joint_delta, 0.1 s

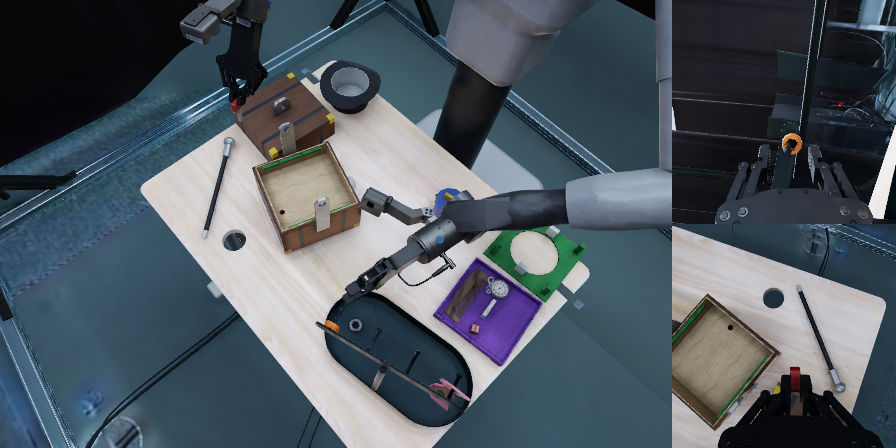R joints 90 62 -95 -111 121 45 -41, 483 -204 250, 50 19 -85, 35 -94 0, 9. L joints -43 43 93 -86 2 35 52, 558 181 172, 99 -12 8, 7 -7 -100, 36. Camera 731 332 879, -30 -33 -90, -74 67 0

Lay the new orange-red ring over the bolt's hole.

R500500500500500500500491 L493494499518500489492501
